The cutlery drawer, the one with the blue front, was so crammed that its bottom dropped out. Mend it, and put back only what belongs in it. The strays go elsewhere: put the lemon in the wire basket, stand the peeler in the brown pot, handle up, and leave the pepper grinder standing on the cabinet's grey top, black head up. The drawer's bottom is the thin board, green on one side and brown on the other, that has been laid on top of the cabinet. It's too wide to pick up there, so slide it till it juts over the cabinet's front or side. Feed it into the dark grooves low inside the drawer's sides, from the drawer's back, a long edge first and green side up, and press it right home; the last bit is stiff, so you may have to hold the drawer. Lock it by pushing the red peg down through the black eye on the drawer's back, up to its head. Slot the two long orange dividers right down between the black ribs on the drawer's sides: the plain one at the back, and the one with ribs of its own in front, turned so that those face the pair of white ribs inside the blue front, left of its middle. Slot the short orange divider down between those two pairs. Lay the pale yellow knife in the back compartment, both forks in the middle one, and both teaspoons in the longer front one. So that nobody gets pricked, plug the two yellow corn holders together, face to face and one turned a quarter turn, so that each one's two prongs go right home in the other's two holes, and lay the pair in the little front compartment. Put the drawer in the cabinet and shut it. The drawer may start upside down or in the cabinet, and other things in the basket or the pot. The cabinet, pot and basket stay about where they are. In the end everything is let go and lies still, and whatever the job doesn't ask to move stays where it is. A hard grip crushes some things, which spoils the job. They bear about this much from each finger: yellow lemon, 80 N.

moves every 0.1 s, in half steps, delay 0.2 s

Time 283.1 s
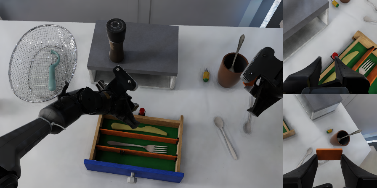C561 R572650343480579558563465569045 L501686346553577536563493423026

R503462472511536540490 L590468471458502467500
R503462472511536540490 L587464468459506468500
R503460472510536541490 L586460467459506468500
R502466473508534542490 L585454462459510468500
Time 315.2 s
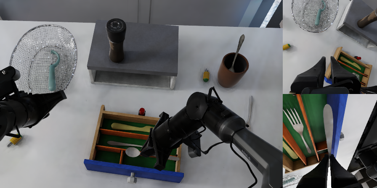C561 R506687312449584479485468406004 L449654329513583554588466532010

R499502498504500502498
R497508500508500501498
R494522499516502500498
R491534502523504500498
R493546503521504501498
R494552505514506502498
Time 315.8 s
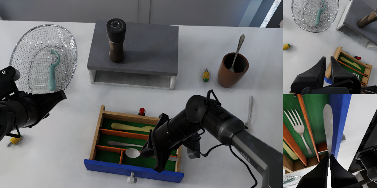C561 R506689312450585483486472405004 L449654329513583554588466532010

R495554504508504504498
R497558503
R498552501
R500542500
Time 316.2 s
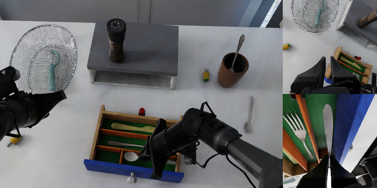C561 R505697311450586489486479403004 L449654329513583554588466532010

R501528502
R501522502
R502516499
R502512499
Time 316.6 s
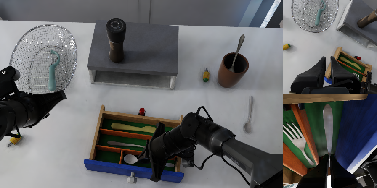C561 R505702312449586490486480403004 L449654329513583554588466532010

R502508499
R502508499
R502508499499504498514
R502508499499504498508
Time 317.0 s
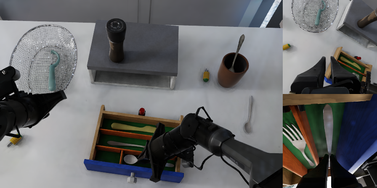C561 R505703312449586490486480403004 L449654329513583554588466532010

R503508500
R503508500
R503508500
R503508500
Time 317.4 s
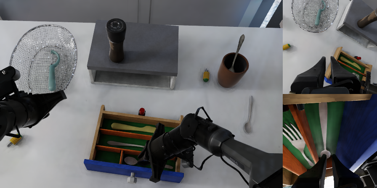C561 R504703311449586490486480403012 L449654329513583554588466532010

R503508500
R508494501
R513478500
R524448504
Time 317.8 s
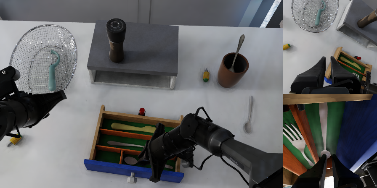C561 R504703312449586490486480403011 L449654329513583554588466532010

R533418507503498500500
R541414519509492498500
R543424527515486496500
R551450538521478494500
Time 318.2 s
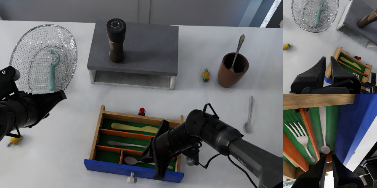C561 R508696312450586490485480403011 L449654329513583554588466532010

R556470545525472493500
R561486551529466492500
R564494554532462489500
R568502556530460486500
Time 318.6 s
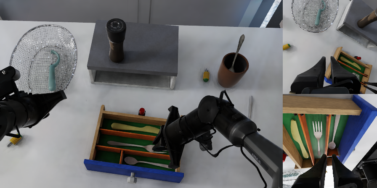C561 R515689318453588493495490401011 L449654329513583554588466532010

R571506556529458485500
R575508555527458483500
R578506553527458483500
R581506550526458482513
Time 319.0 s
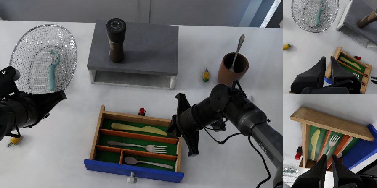C561 R525689327459591499516506401011 L449654329513583554588466532010

R584506548523458481513
R559502532517468486507
R561502531514468486500
R568502533516466485500
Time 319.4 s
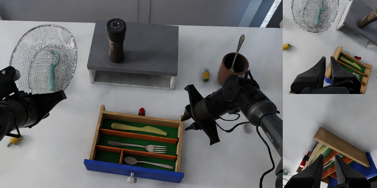C561 R537690335467594504537516409023 L449654329513583554588466532010

R558502528513472487500
R565502527513470484500
R574502528512468483500
R564500526510472484500
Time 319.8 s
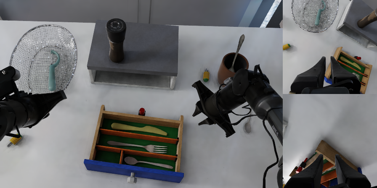C561 R546691339473596506552520417024 L449654329513583554588466532010

R571500525510470484500
R577500526509466482500
R567500520509470485500
R573500521507470484500
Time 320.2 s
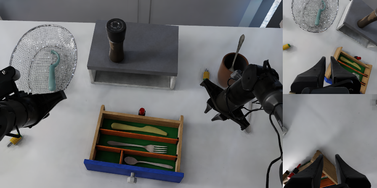C561 R555692343479598507566520427024 L449654329513583554588466532010

R580498520508466481500
R571498518506470482500
R578498517506468482500
R581498515503468482500
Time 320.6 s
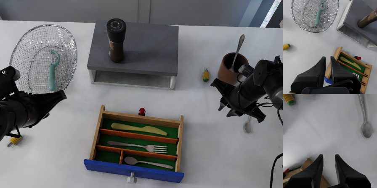C561 R566693346486599509578516440024 L449654329513583554588466532010

R577496513503470482500
R570496511502474483500
R560494508502478486500
R553494506501480489500
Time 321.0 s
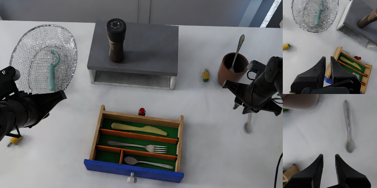C561 R578693348493599509588510454024 L449654329513583554588466532010

R547496504500482490500
R538496503501486492500
R531496503501488492500
R528494503501490494500
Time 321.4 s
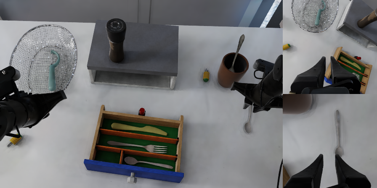C561 R585694349497600508593506463024 L449654329513583554588466532010

R529494505501490494500
R528494503501492494500
R528494503501492494500
R522494502501494494500
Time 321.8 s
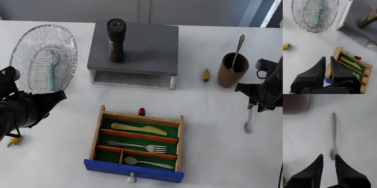C561 R588694349499600508594504467024 L449654329513583554588466532010

R517494502502494496500
R511494501
R511494501
R510494500
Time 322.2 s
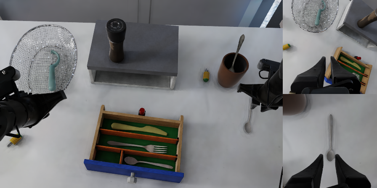C561 R590694349500600508595503469024 L449654329513583554588466532010

R510496500
R508494501
R510494500
R509496498
R508496501
R508494501
R509496498
R509496498
R508494501
R509496498
R509496498
R510496500
R509494498
R509496498
R509496498
R507496499
R509494498
R509494498
R509496498
R507496499
R507496499
R507506499499500498500
R507518499
R507546499496500498500
R507568502494502499500
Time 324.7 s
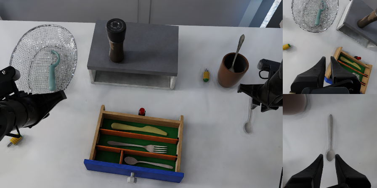C561 R590694349500600508595502470024 L449654329513583554588466532010

R507582502494502499500
R504582502494502499500
R504566502
R503552503
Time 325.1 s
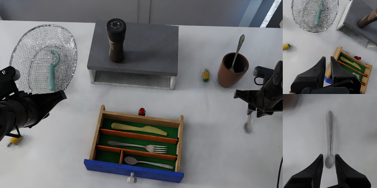C561 R590705348499600504595502469024 L449654329513583554588466532010

R503532503
R503522503
R503510503
R503506503
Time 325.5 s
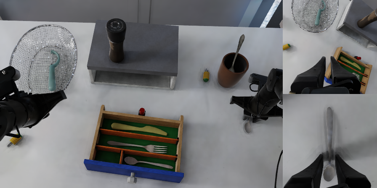C561 R591713348499600502595501469024 L449654329513583554588466532010

R503506503
R503506503
R504506502502500499477
R503506503502500499477
R501506502502500499490
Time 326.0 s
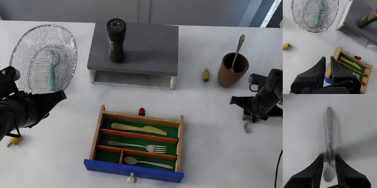C561 R591713348499600502595501469017 L449654329513583554588466532010

R503506500
R503506500
R503506500
R502494499
R502482499
R499456498500498500497
R496428495500496500497
R482416491502488499497
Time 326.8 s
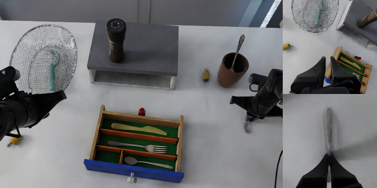C561 R591713349500600503595501469004 L449654329513583554588466532010

R470418488504480499497
R451440480504466502497
R438458470503456503497
R429472462501452504497
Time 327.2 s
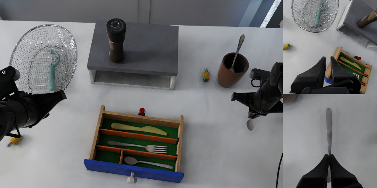C561 R588703347499600503597501474004 L449654329513583554588466532010

R425476458502452506497
R423476462503452507497
R422476463503450507497
R424476466503450507497
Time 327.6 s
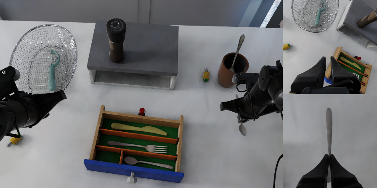C561 R577700340497600501600503500004 L449654329513583554588466532010

R424476466505450506497
R423476464506452508497
R423476464506452508497
R423476464505452509497
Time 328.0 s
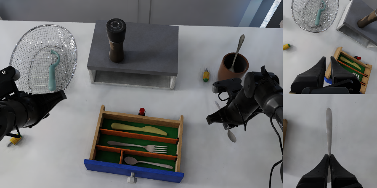C561 R565698334493600500596507527004 L449654329513583554588466532010

R423476464505452509497
R423476464503452507497
R422476463503452507497
R423478462503450507497
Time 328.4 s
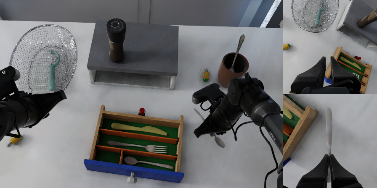C561 R553696328490599499585509552004 L449654329513583554588466532010

R424478456503450507497
R425476455502450509497
R425476455501452507497
R425476455501452507497
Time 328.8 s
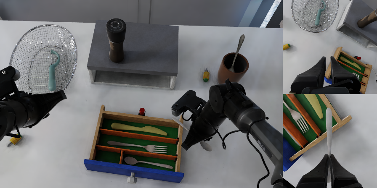C561 R541694322487599497568511573004 L449654329513583554588466532010

R423474459502452509497
R424472463503454510497
R431470468505458509497
R444472475503466507497
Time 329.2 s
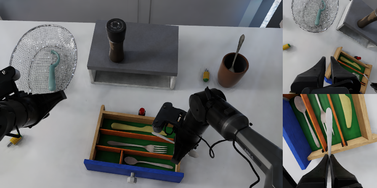C561 R530693315486599493546513588004 L449654329513583554588466532010

R454474481502472506497
R461478483502476506497
R466482483501478507497
R472486487499482506497
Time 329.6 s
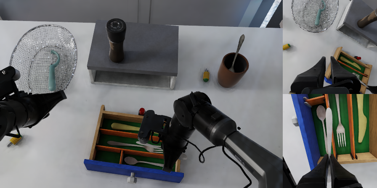C561 R522690311485599491528513595004 L449654329513583554588466532010

R476486489499486506497
R480488491500488503497
R480490491500488503497
R480490491500488503497
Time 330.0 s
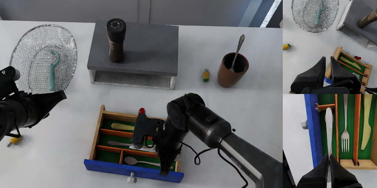C561 R518689309484598490520513597004 L449654329513583554588466532010

R480490491500488503497
R485490494500490503497
R489490496500494503497
R493490498
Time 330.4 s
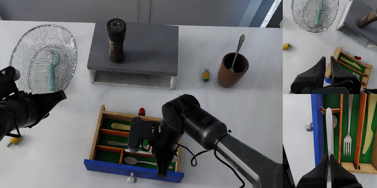C561 R516689308484598490515512598004 L449654329513583554588466532010

R493492498
R493492498
R494492499
R494492499
R494492499
R494492499
R494492499
R496492498
R499494498
R499496498
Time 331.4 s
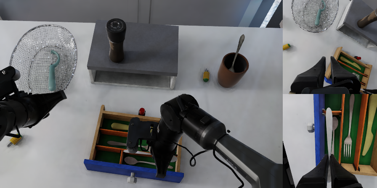C561 R515688308484598490513513598004 L449654329513583554588466532010

hold
hold
R500504500500502497497 L494508512497502503520
R502510499502502493497 L490516523495504504520
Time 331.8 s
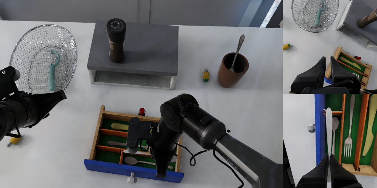C561 R515688308484598489513513598004 L449654329513583554588466532010

R503522500503504488497 L485532545491508508510
R506532501503506485497 L483540562488510510500
R508534504504506486497 L484536564490510510500
R507540505503504488497 L481538566490512510500
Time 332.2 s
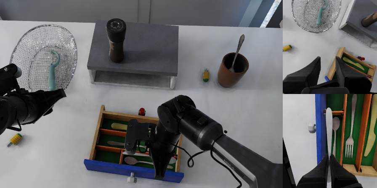C561 R514690307487598489513513598004 L447658332512586550590470531030

R507546505501504492497 L479540570490512510500
R508550504499502493497 L480540567490512510500
R508550504499502493497 L479542570489512512500
R507548502499502493497 L478542572488512510500
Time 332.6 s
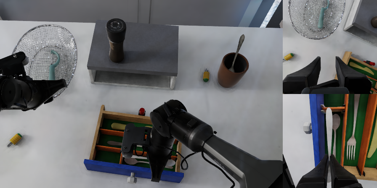C561 R514695306492599489515513598004 L444665343509590543593477528030

R507544502 L479540566488512510500
R507538502 L476544563484512513500
R507532502 L476548563483512514500
R507528502 L475546558484512513500
